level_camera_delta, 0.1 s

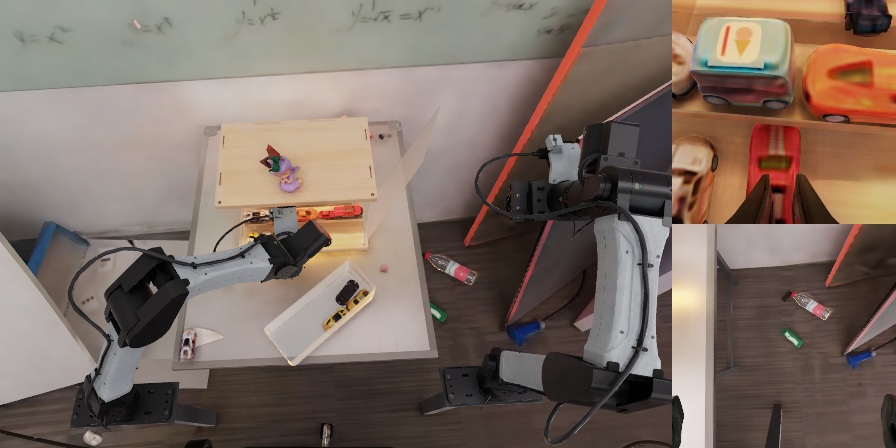R 371 635 387, -2 88 48, 100 0 4, 98. L -113 908 450, -12 71 69, 99 0 17, 13. Camera 956, 1 88 47, 100 -1 0

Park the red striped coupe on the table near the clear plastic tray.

R500500500500500500501 L498508489494503500499
